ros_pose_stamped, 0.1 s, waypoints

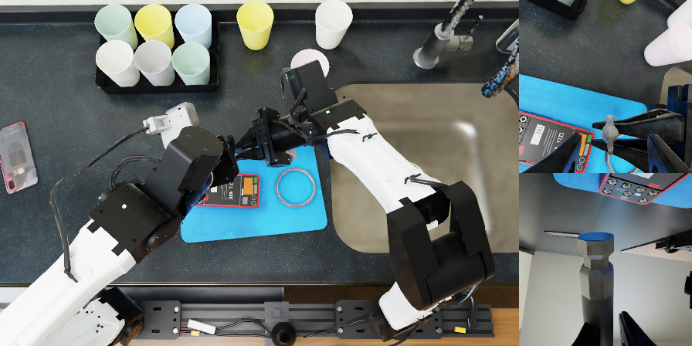R 300 40 147, -13 88 -45, -97 -22 -14, 14. L 284 64 209, 65 -26 -72, 13 -89 44, 45. Camera 55 -14 887, 26 1 -96, 0 -100 -1
right_pose: {position: {x: 0.3003, y: 0.0397, z: 0.1471}, orientation: {x: -0.687, y: 0.505, z: 0.369, w: 0.370}}
right_gripper: {position: 0.0136}
left_pose: {position: {x: 0.2836, y: 0.0637, z: 0.2091}, orientation: {x: 0.916, y: 0.137, z: 0.325, w: 0.189}}
left_gripper: {position: 0.0455}

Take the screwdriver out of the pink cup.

right_pose: {position: {x: 0.3005, y: 0.0396, z: 0.1490}, orientation: {x: -0.695, y: 0.492, z: 0.363, w: 0.378}}
right_gripper: {position: 0.0000}
left_pose: {position: {x: 0.2841, y: 0.0644, z: 0.2087}, orientation: {x: 0.917, y: 0.135, z: 0.326, w: 0.187}}
left_gripper: {position: 0.0458}
